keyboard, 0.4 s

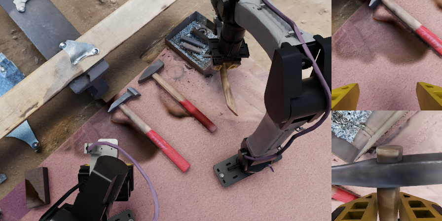R 168 706 334, 2 99 -17, 100 -2 4, 20. L -131 640 36, -1 86 50, 100 2 0, 60. Camera 801, 0 96 27, 100 0 0

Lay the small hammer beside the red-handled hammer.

R> a98 r11 s41 i1 q3 x20 L> d71 r9 w40 i7 j2 x1
